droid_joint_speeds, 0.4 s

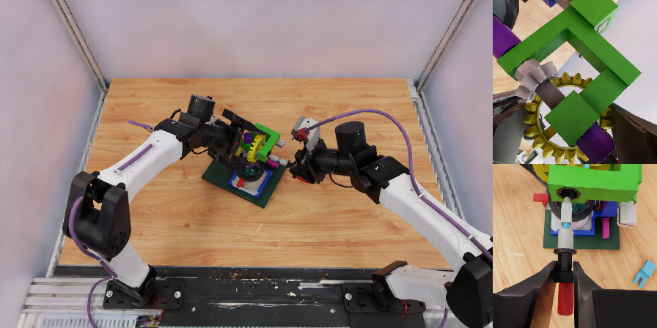R joints 28 69 53 -19 -28 -21, 275 -79 204, 41 76 -50, 89 -46 3, 18. L joints -25 94 72 -25 30 -87, 335 22 202, 31 -70 -64, 64 -34 69, 80. Camera -172 22 954, 52 2 -86, 1 -100 -2

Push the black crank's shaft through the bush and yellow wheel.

[0.01, -0.05, -0.01, -0.03, 0.06, 0.03, 0.94, 0.00, 0.00, 0.00, -0.01, 0.00, 0.00, 0.25]
